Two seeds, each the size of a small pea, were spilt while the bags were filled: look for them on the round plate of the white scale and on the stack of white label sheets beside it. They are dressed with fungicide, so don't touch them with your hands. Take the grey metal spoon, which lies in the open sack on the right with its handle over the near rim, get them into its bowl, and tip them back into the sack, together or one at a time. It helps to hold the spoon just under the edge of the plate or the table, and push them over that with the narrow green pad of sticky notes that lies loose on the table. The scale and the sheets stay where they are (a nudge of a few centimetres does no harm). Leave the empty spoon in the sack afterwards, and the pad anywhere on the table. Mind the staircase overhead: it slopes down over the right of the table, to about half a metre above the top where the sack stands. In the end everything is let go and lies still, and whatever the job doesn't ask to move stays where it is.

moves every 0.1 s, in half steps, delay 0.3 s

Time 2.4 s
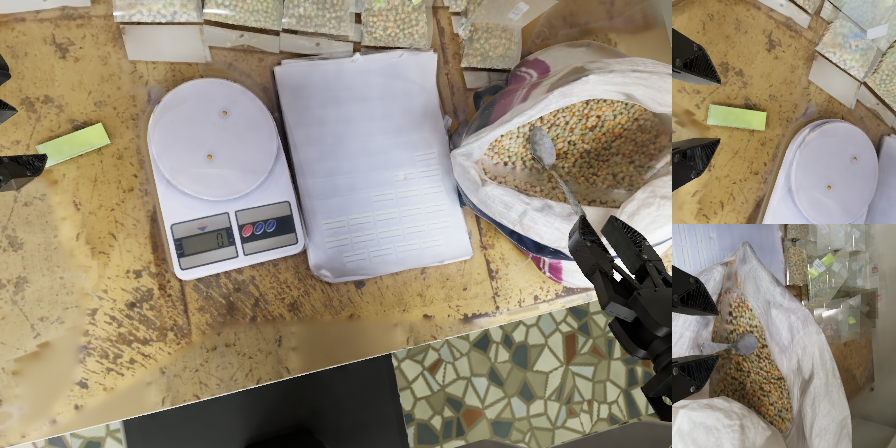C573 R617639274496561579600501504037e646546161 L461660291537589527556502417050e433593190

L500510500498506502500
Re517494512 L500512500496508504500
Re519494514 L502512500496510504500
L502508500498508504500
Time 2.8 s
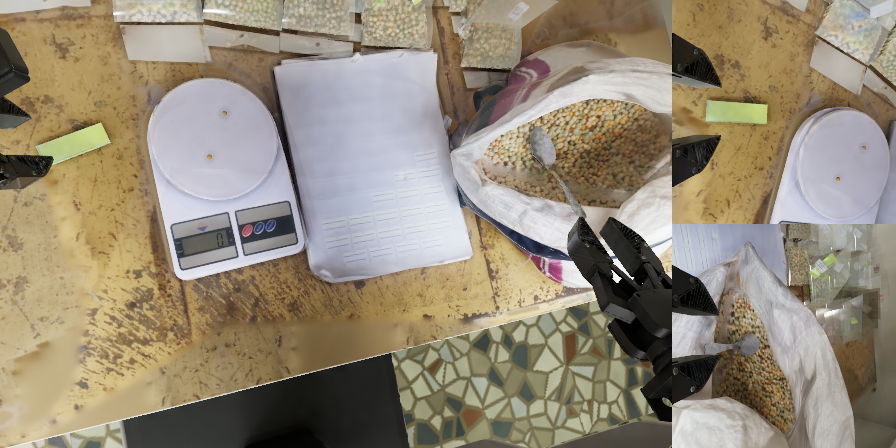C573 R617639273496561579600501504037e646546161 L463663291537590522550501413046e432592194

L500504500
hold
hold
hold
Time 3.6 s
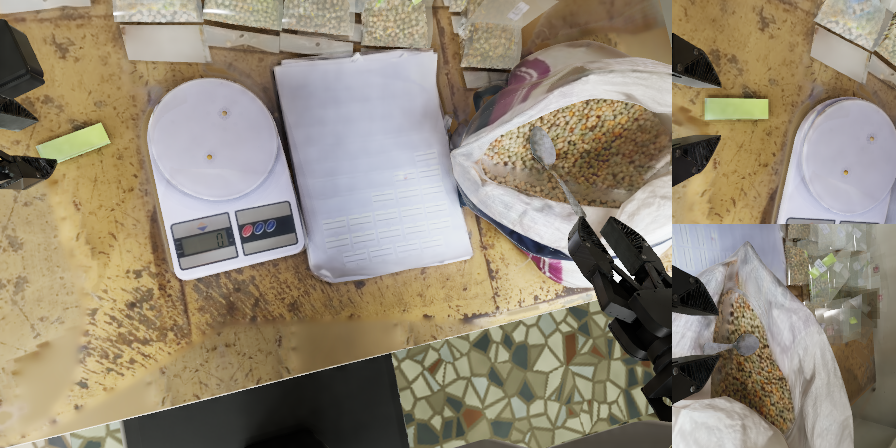C573 R617639273496561579600501504037e648546163 L463665291536591518545499411046e431592197

R508526519 L505532509500500500494
R504518517 L507524507
R502512518502498500495 L507520507
R502516518500498500495 L505522509
R502516518 L508524505
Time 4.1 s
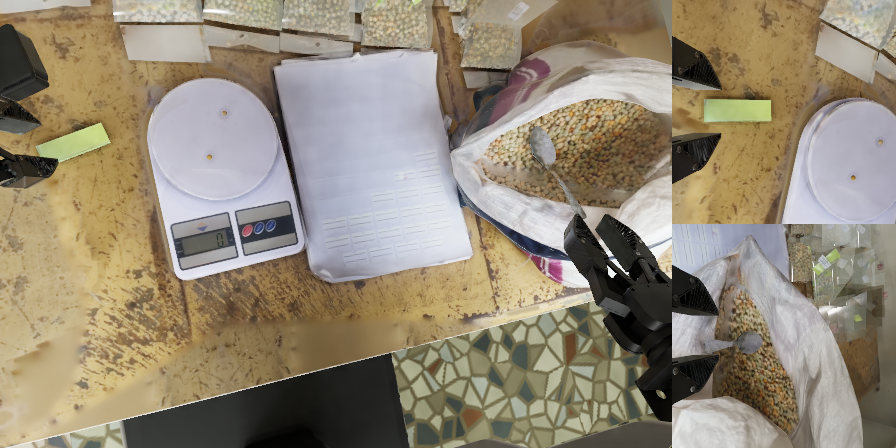C573 R618642275496561579600501504037e649549164 L463669292536592517545499411042e432594198

R502512516 L505518507
R503508512e513512513 L506514505
R499508508e513510513 L506512505
R497508508 L504512502
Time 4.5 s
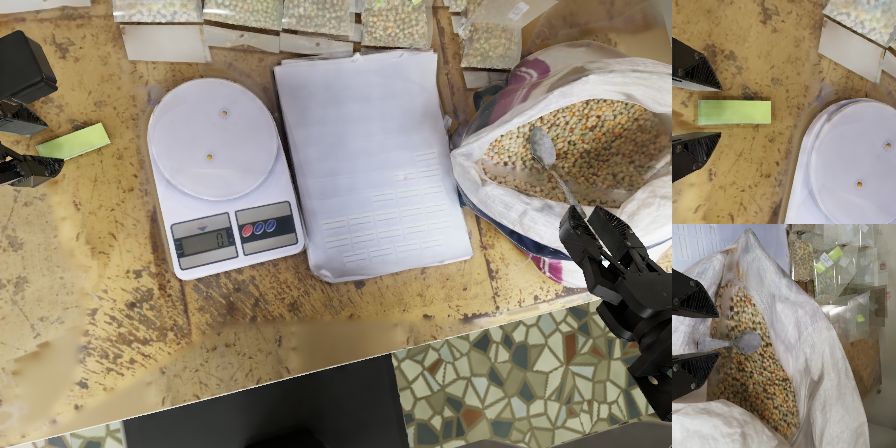C573 R619645278495561579600501505033e650554165 L464672293536592517545499411041e433595199

R497508508 L504512502
R497508506 L502510502
R498510504 L504510502
R500506502500498500468 L502506502500500500471
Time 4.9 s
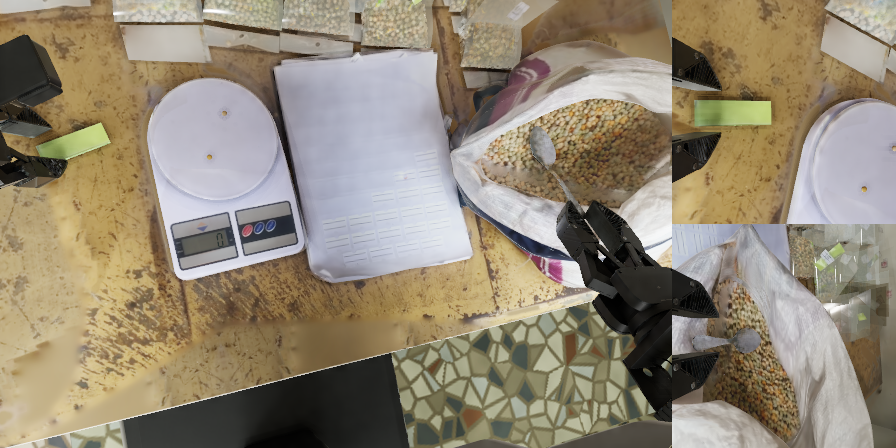C573 R619647280496561579600501505033e652556168 L464675293536592517545499411041e434597199

R498502502500498500468 L504502500500500498471
R498500502502500500479 L504500502500500498479
R500500502502500500488 L502502500500498500488
R498500502500500500488 L502502500500498500488
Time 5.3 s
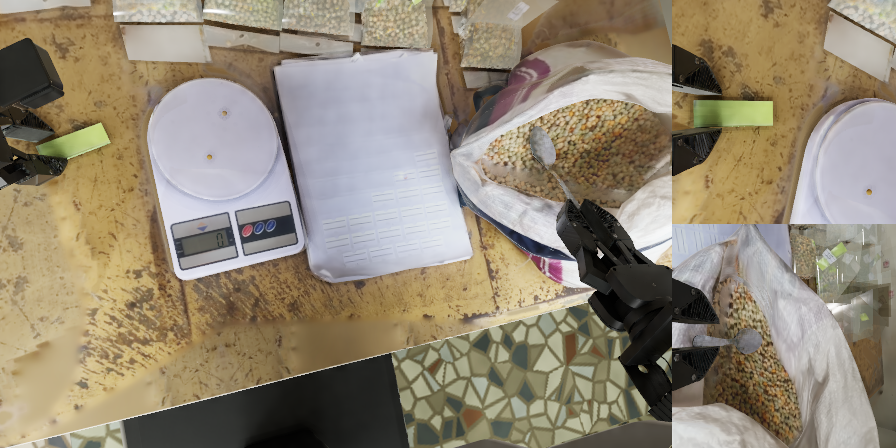C573 R619648280495561579600501505018e653558168 L464677293536592517544499410029e435597199

R498498502500500500488 L502502500500500500488
hold
hold
hold
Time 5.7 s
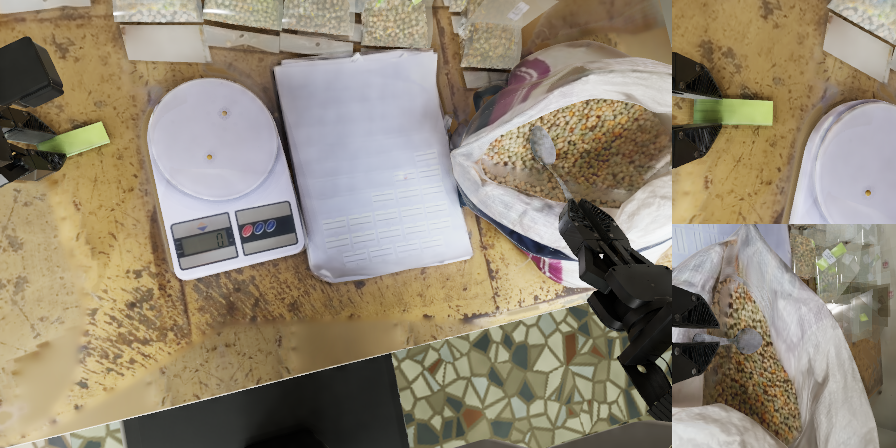C573 R619649280495561579600501505014e653558168 L464677293536592517545499411025e435597200

hold
R501490492506498501490 L506482499498500504490
R500480482512496501490 L510462497497500508490
R504482466512496499490 L520440498497502510490
R502478462514494500490 L525432495494502513490
R502484468512496499490 L524442499497502512490
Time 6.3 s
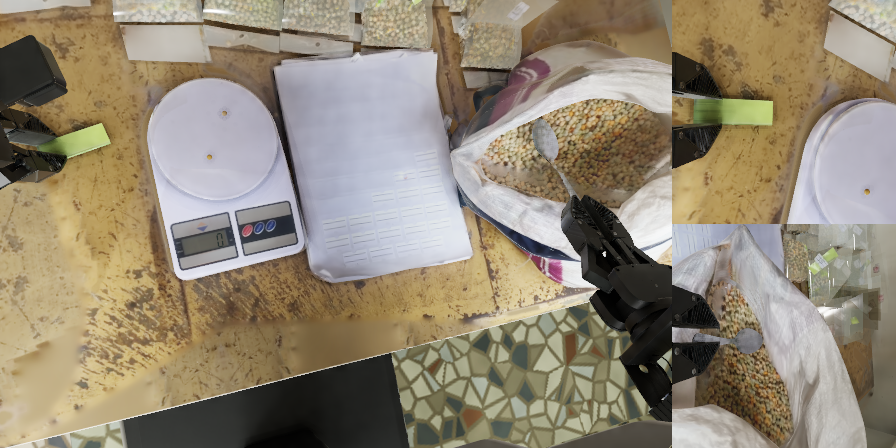C573 R619646281494558581600501506014e652558168 L465676293535592516545498411025e435597200

R490486463510492499490 L543458493497502510490
R472478459514484502490 L556470484494502513490
R471480456512484501490 L568472484495506511490
R458490465506482501490 L564480485497506508490
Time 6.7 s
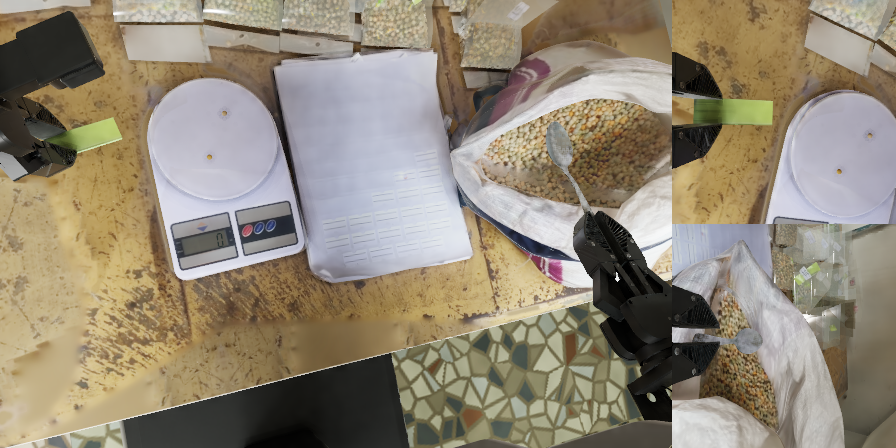C573 R619641276491549587599500510014e648552163 L469665292528595513545499411025e433595204

R438496475502480500490 L560486485499504508490
R432496480502478500490 L558490482497502508490
R430496496502480500490 L550498487
R428496512500480500490 L537506492
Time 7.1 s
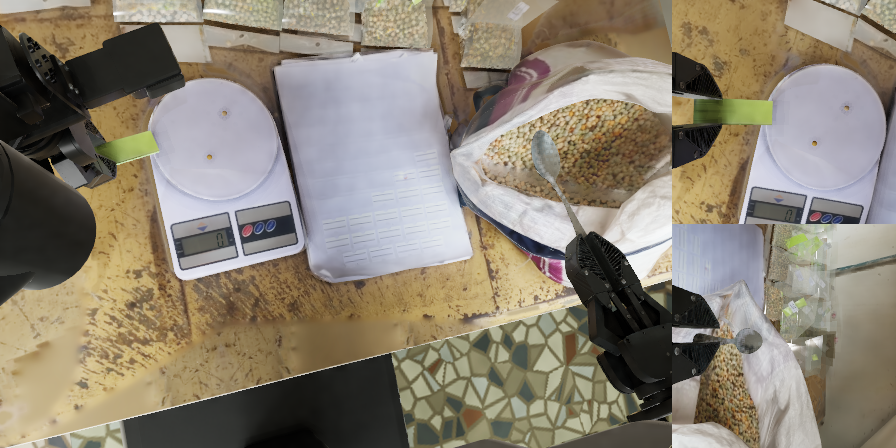C573 R611636269480541589597500522014e646548162 L479660288519598508545499411025e434595213

R427494520500480502490 L529510491
R427500522502482500490 L519506494
R429510522502482500490 L508500499
R429510522502482500490 L502496502
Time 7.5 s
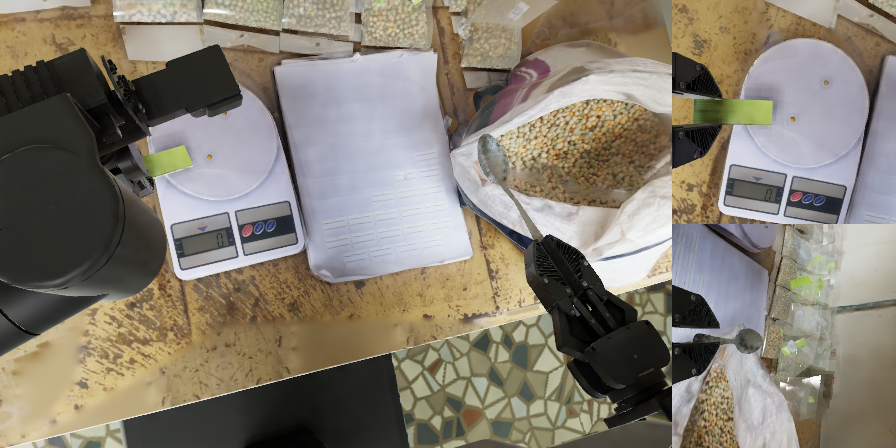C573 R596636268465541584592499538014e648551164 L489661285515599507544499410025e437597220

R431516522502484498490 L502496502e506508497
R433524523502486496490 L502496502e507510495
R435528523502484496490
R437530521500484496490
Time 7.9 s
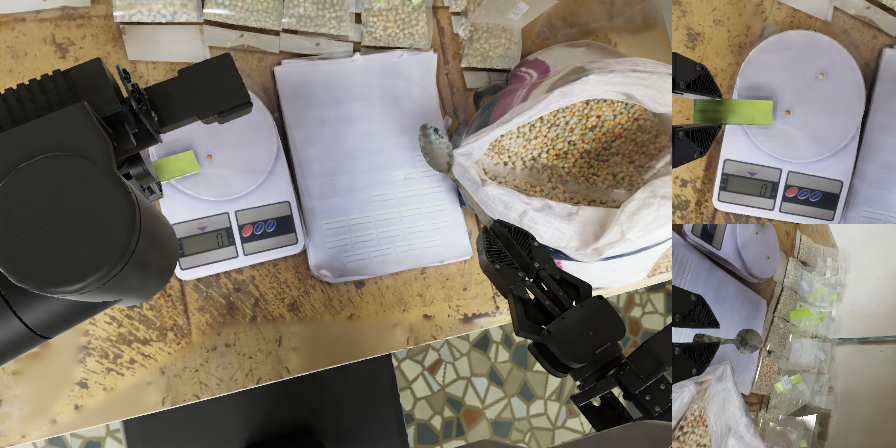C573 R583639271456541580587498548014e651559167 L491662284516599506544499410025e438598220

R437532521500486496490
R439530519502486496490
R464518512502492498490
R473516509502494498490
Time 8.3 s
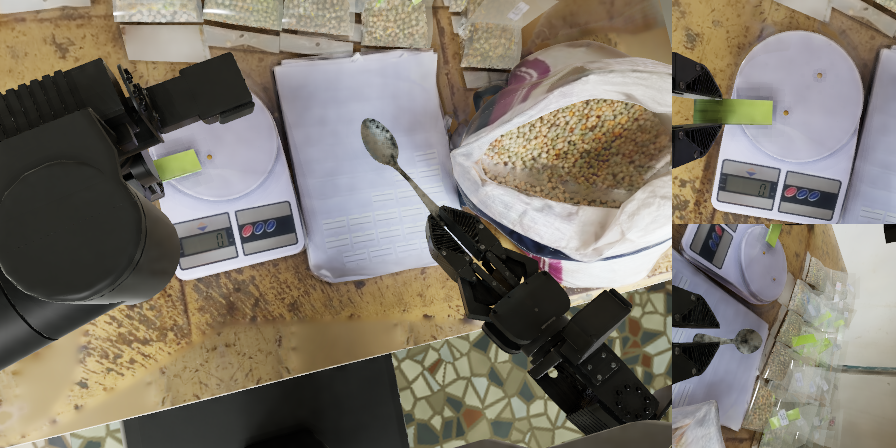C573 R569646276449543574581495559014e650574172 L491661284516599507544499410025e438599220

R469520509500494496490
R469518511500494498490
R473512509500494498490
R483512504
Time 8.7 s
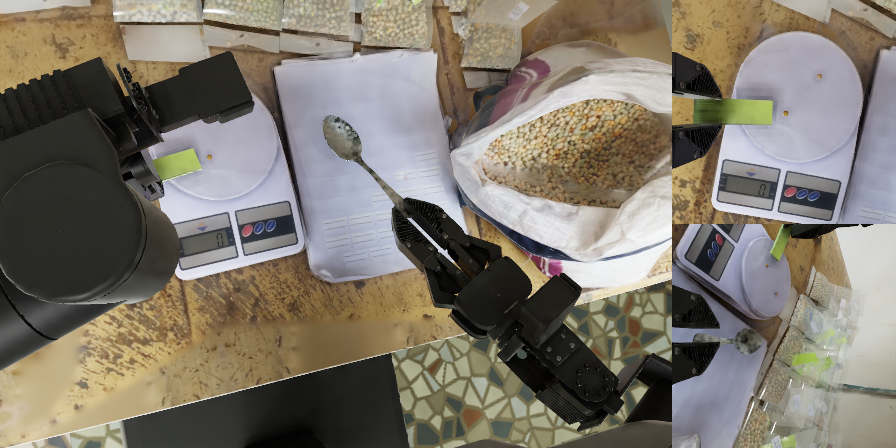C573 R561650278445543571577493564014e648583176 L491661284516599507544499410025e438599220

R485508504500496500490
R486510502
R488510503500498498490
R488508501
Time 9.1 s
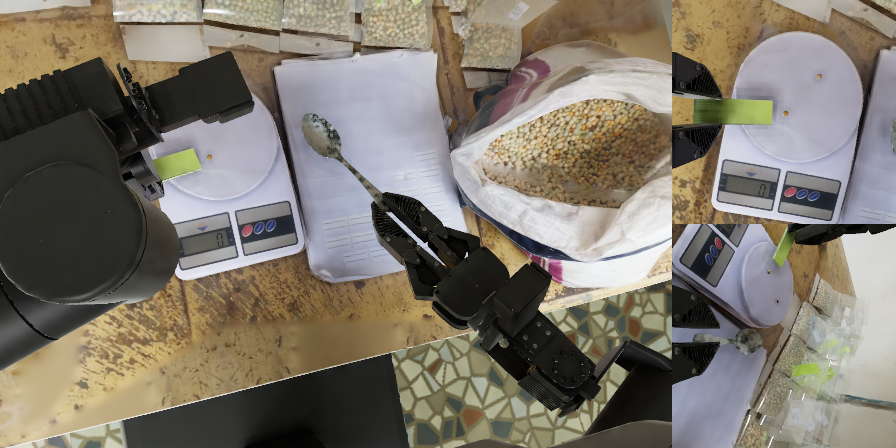C573 R556652280443544570575492566014e646588178 L491661284516599507544499410025e439599220

R490508503500496498490
R490508503
R492506503
R496504500
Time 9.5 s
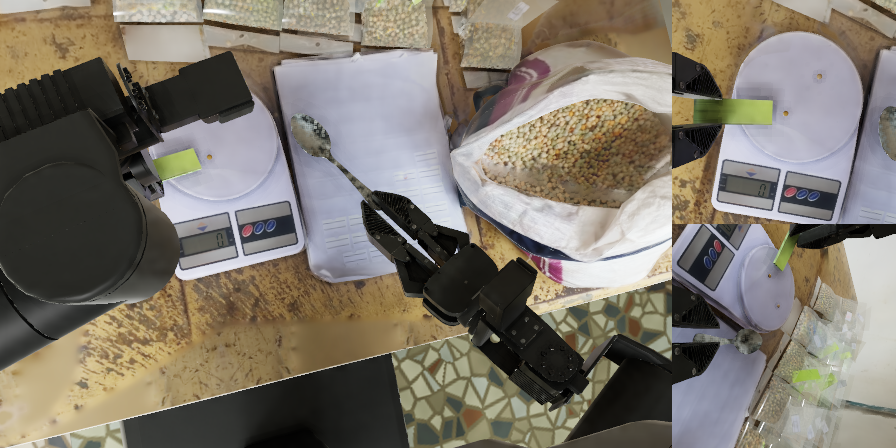C573 R553654281442545568573491568014e645591179 L491661284516599507544499410025e439599220

R498504498
R500504498
hold
hold
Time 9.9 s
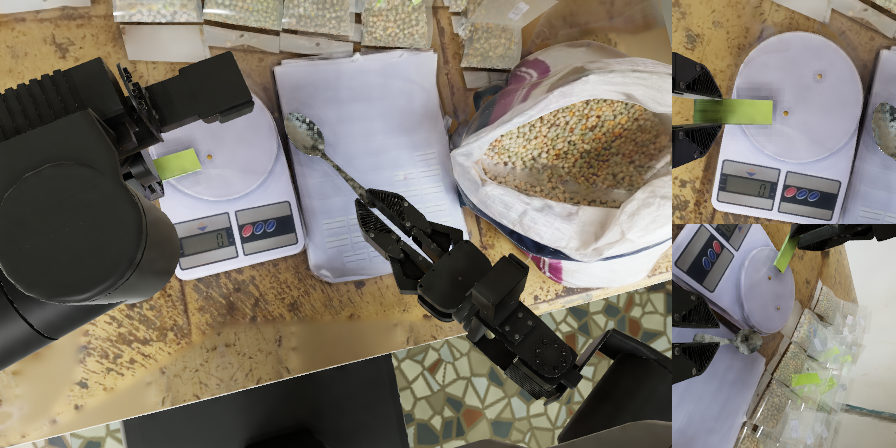C573 R552655281442545568573491568014e644592180 L491661284516599507544499410024e439599220

hold
R496508498498500502490 L506510501
R492514495497502506490 L512520501500502500490
R491514495497502506490 L518518504
R491512495496502504490 L519512506
R490506497 L523504513
